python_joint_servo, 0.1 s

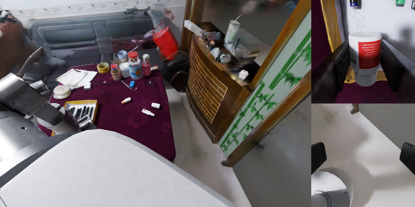R joints 90 -81 -85 -108 10 83 -1, 361 -370 52, 43 1 -90, -2 -100 -1, 94. L joints -100 -72 15 -91 5 110 38, 103 822 66, 1 1 -100, 63 -78 0, 32. Torso joints 343. Base. Head 34 49. Camera 50 36 870, 54 38 -75, 57 -82 -1
right.servo_j([1.568, -1.417, -1.488, -1.882, 0.181, 1.444, -0.010])
right.gripper.move(0.094)
left.servo_j([-1.742, -1.259, 0.262, -1.585, 0.088, 1.920, 0.670])
left.gripper.move(0.032)
torso.move(0.343)
base.move(0.000, 0.000, 0.000)
head.move(0.601, 0.848)

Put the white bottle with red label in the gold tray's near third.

left.servo_j([-1.737, -1.274, 0.260, -1.577, 0.088, 1.900, 0.668])
left.gripper.move(0.020)
